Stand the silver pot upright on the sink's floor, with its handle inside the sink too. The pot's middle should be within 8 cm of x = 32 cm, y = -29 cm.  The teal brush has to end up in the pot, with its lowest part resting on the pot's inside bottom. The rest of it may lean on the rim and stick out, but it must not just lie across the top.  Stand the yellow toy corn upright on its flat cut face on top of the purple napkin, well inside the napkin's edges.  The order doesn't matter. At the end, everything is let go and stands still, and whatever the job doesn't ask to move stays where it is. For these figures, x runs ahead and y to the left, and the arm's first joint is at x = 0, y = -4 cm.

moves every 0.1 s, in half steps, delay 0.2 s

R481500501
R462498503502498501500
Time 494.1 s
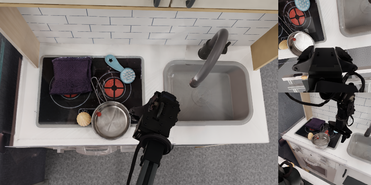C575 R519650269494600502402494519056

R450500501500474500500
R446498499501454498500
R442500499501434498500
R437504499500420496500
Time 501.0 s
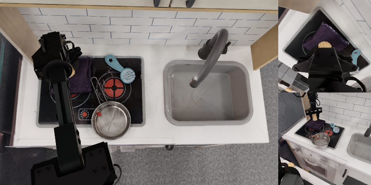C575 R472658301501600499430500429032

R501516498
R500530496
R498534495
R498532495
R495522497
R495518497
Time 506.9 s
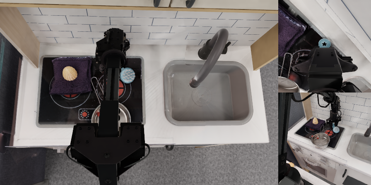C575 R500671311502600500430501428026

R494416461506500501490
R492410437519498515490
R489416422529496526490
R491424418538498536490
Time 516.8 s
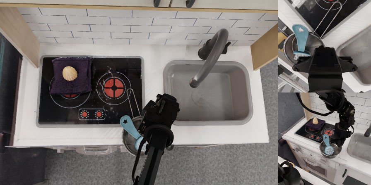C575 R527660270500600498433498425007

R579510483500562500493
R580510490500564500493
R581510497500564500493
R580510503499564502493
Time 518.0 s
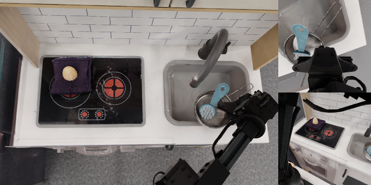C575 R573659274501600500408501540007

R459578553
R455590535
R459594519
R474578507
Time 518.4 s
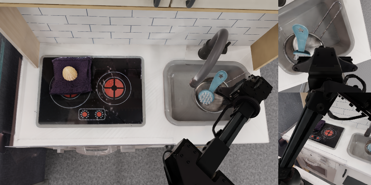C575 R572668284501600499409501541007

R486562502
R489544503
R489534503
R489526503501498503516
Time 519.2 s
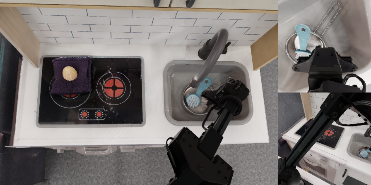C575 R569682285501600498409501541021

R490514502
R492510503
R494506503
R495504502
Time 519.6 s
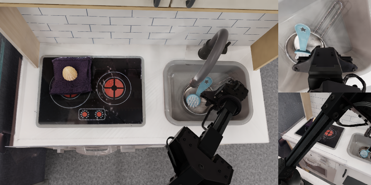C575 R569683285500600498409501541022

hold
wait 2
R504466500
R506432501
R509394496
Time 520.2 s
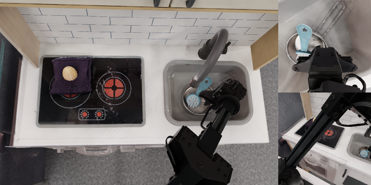C575 R568684285500600498408501540022

R513360496
R516366474505500494519
R513388448503500495519
R515418440501504498524
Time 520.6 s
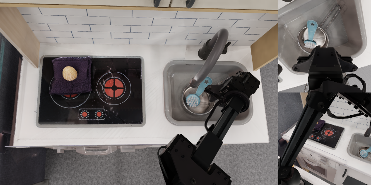C575 R567666285498600497408500539027

R513440448501504498516
R507466470498502499508
R505482487
R505492491
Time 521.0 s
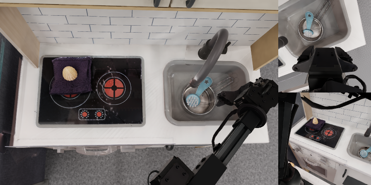C575 R569652277499600499409500541055

R504492493
R504492493
R504492493
R505494496
R504496497
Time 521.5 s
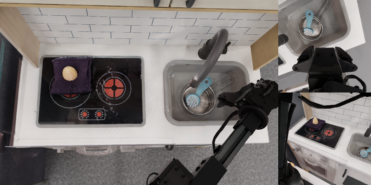C575 R569651276499600498409499541055

hold
hold
hold
hold
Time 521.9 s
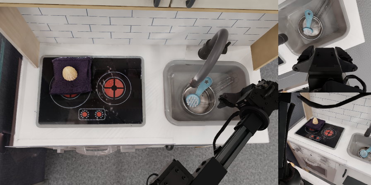C575 R569651276499600498409499541055

hold
hold
hold
hold
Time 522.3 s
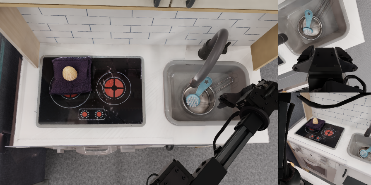C575 R569650276499600498409500541055

hold
hold
hold
hold
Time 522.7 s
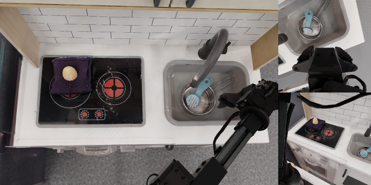C575 R569650276499600498409500541055

done
